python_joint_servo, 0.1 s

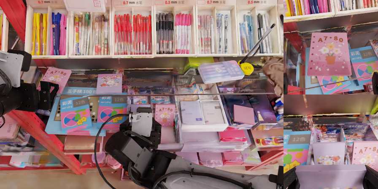R joints 60 84 44 -3 54 36, 289 1 159, 92 -3 -40, -3 -100 1, 73. L joints 20 64 73 -48 24 18, 318 275 312, 80 -14 -59, -16 -99 1, 97. Camera 5 8 712, 57 -2 -82, -2 -100 1
right.servo_j([1.050, 1.460, 0.762, -0.048, 0.945, 0.632])
right.gripper.move(0.073)
left.servo_j([0.351, 1.122, 1.271, -0.845, 0.416, 0.314])
left.gripper.move(0.097)

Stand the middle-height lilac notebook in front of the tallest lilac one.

right.servo_j([1.054, 1.485, 0.753, -0.017, 0.946, 0.634])
right.gripper.move(0.067)
left.servo_j([0.351, 1.122, 1.271, -0.845, 0.417, 0.315])
left.gripper.move(0.098)
